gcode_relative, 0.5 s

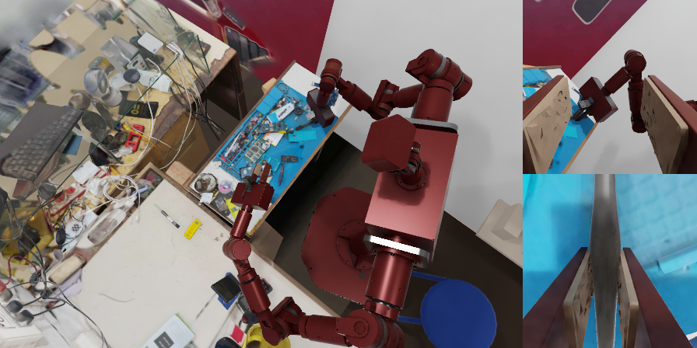R 315 -343 13, -1 0 -100, 73 -68 0, 11. L 426 21 282, 1 -100 0, -70 0 71, 37. Camera 298 379 1438, 10 -28 -96, -94 -35 0

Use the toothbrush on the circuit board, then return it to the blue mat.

T1 G91 G1 X-0.1 Y-0.1 Z15.6 A0.0 B0.2 C0.2 S0.0
T2 G91 G1 X0.0 Y0.0 Z0.0 A0.0 B0.0 C0.0 S36.5
